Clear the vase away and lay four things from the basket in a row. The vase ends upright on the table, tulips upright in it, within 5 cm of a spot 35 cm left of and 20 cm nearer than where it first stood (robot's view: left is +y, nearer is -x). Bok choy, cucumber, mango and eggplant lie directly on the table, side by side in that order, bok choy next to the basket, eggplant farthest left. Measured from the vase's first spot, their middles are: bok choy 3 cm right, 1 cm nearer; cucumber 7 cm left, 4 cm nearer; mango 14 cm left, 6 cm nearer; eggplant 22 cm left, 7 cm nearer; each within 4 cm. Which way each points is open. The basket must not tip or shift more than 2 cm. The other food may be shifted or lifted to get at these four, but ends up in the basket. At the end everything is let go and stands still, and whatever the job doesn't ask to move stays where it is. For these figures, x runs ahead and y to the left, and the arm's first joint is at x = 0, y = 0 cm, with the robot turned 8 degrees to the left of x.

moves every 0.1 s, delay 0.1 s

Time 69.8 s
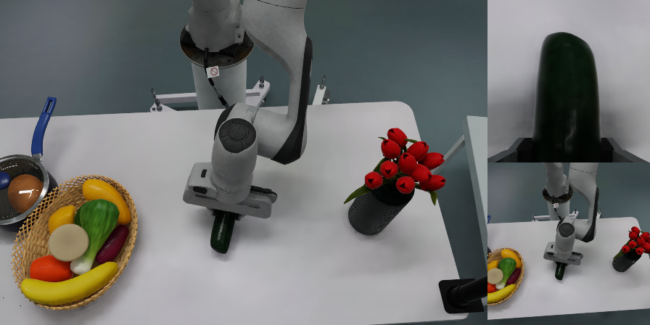C561 R493736344491598483402494517042e514613440

R501509499500499500514
R500503499500499500513
R500499499500500499508
hold
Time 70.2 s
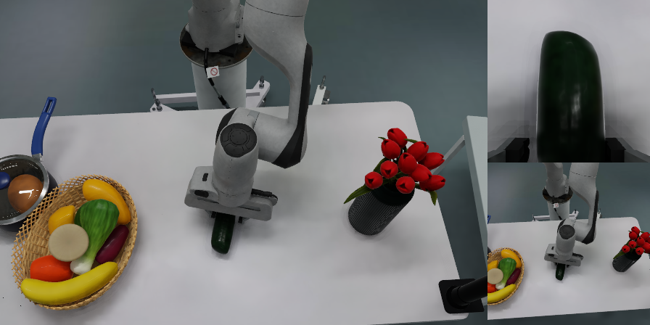C561 R494739344490598483402493517056e515615438

hold
hold
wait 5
R500490502
R501481503
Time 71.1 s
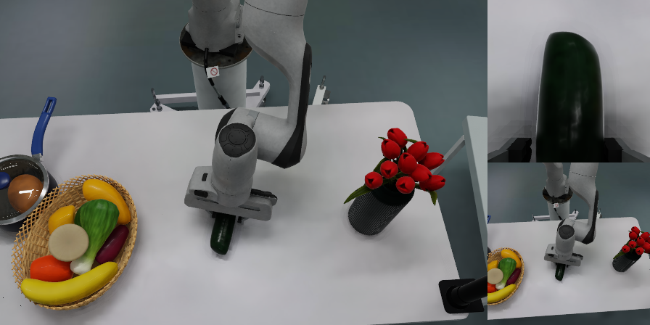C561 R494739344491598483402494517054e514614439

R502465506
R502457508
R487453504502503502513
R473454499504504502513
